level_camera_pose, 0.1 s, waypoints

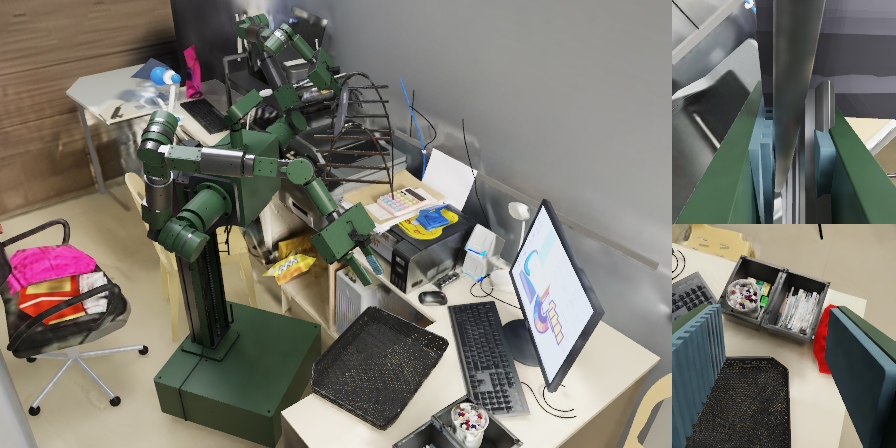R 81 854 1045, 55 74 -40, -58 -1 -81, 43. L 20 782 1947, 63 77 7, -9 17 -98, 10. Camera 1341, 0 56 83, 100 0 0
R520713511555574460442499419043 L505696737563577507491517402010

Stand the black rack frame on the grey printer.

R520713511555574461443499418044 L484697775556577532544505410000
